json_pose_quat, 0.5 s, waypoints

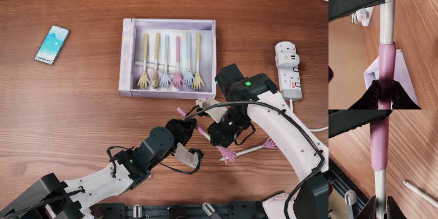R 193 -109 121, -28 27 -92, 63 -67 -39, 8. L 247 -46 113, 59 -68 -43, -31 30 -90, 11. Camera 40 30 906, 30 0 -95, -2 -100 -1
{"right": {"position": [0.193, -0.109, 0.121], "rotation": [0.181, -0.911, -0.361, 0.081], "gripper": 0.008}, "left": {"position": [0.247, -0.046, 0.113], "rotation": [0.177, -0.311, 0.786, -0.504], "gripper": 0.011}}

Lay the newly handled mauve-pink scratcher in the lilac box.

{"right": {"position": [0.211, -0.085, 0.137], "rotation": [0.221, -0.904, -0.364, 0.037], "gripper": 0.000}, "left": {"position": [0.206, -0.074, 0.120], "rotation": [0.143, -0.284, 0.794, -0.518], "gripper": 0.000}}
